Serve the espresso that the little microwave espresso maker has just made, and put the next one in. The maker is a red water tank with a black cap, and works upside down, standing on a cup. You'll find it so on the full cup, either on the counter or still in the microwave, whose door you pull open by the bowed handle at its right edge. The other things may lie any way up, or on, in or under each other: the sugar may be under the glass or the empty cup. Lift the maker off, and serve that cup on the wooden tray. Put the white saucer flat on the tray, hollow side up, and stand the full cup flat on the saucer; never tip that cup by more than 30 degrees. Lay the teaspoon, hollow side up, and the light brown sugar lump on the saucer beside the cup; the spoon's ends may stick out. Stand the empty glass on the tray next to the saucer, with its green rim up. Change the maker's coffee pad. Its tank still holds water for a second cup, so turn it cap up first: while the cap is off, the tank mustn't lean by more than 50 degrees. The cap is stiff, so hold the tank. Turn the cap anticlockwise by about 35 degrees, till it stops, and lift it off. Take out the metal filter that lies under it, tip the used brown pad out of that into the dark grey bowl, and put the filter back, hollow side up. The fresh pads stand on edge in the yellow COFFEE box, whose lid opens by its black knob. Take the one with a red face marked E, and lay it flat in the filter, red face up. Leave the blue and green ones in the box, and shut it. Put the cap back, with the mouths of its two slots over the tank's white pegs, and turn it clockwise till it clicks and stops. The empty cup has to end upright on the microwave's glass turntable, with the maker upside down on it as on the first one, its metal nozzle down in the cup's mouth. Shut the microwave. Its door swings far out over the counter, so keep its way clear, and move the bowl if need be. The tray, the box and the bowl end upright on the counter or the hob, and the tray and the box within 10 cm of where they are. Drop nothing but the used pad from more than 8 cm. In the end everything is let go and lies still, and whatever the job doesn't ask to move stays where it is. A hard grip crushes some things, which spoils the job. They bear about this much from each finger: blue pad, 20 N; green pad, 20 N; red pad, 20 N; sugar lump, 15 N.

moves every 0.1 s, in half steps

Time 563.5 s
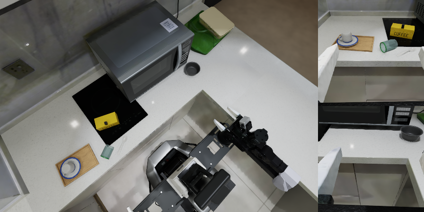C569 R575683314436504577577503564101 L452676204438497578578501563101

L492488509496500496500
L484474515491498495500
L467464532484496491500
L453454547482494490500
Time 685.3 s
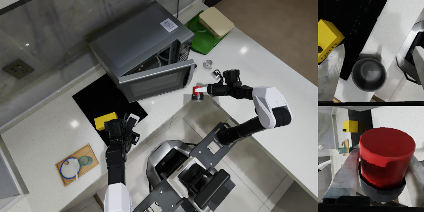C569 R545688345412546514547587514056 L461682294510584553590515459085

R451498456480494504490
R451498456480494504490
R445500454476496503490
R449500455482494503490
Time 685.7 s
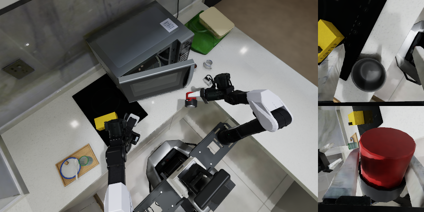C569 R536690337412547506547588497056 L461682294510584553590514459085

R446500455482492503490
R441500456476494503490
R447502461479492503490
R444506461477492501490
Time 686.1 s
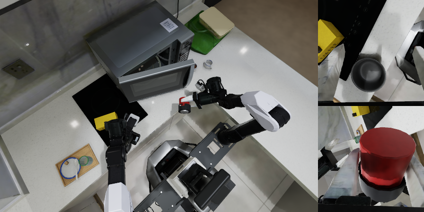C569 R526690329411546497546587483056 L461682294511584553590514459085

R438508461470494500490
R445506465477492501490
R441506470477490501490
R433506470473492500490
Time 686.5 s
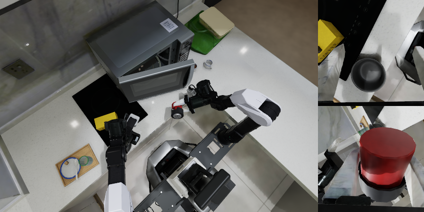C569 R516693323412546485548581467056 L461682294511584553590514459085

R442504475480492501490
R443506474477490501490
R433506473470490500490
R440504477477490501490
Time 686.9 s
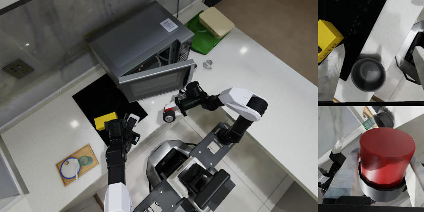C569 R505694318413542474550574455056 L461682294511584553590514459085

R440508477479490500490
R433510473472490499490
R440504477479490503490
R440508477477490501490
